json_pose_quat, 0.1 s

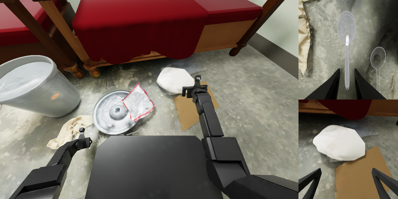R 603 -264 295, 84 -7 -54, 1 -99 14, 99. L 290 479 24, 21 3 -98, 17 -98 1, 28. Base. Camera 218 25 815, 49 -1 -87, 0 -100 1
{"right": {"position": [0.603, -0.264, 0.295], "rotation": [0.060, 0.877, 0.037, 0.475], "gripper": 0.099}, "left": {"position": [0.290, 0.479, 0.024], "rotation": [0.005, -0.990, -0.087, -0.107], "gripper": 0.028}, "base": [0.000, 0.000, 0.000]}

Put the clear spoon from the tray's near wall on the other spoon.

{"left": {"rotation": [0.005, -0.990, -0.087, -0.108], "gripper": 0.032}, "base": [0.000, 0.000, -0.001]}
